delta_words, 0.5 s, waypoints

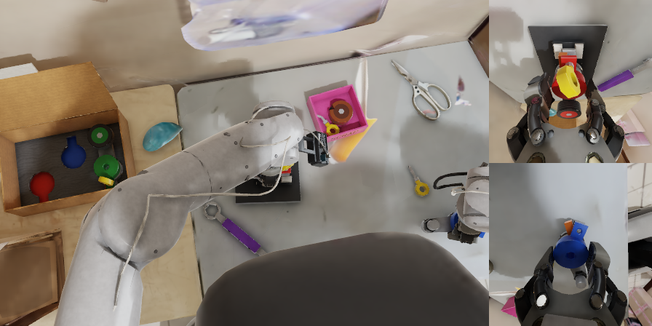R 481 1043 116, 25 97 -5, -19 0 -98, 61. L 50 1016 231, 0 100 -1, 5 -1 -100, 61. Camera 1088, 0 97 23, 100 0 0

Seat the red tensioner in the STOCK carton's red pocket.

R right 0 tipaway 0 close 41 L right 2 up 16 away 2 tipaway 0 close 41
